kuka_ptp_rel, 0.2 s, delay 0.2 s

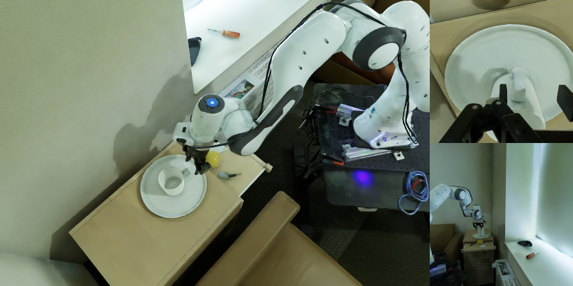R joints 2 45 18 -92 -13 150 -17, 711 242 321, 19 15 -97, -64 77 -1, 59. Camera 602 620 1266, 3 -45 -89, -100 -8 0

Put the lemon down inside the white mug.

PTP_REL {A1 -1.20, A2 -0.69, A3 -0.12, A4 -2.63, A5 -0.15, A6 1.19, A7 -0.72}
GRIP(70.8)
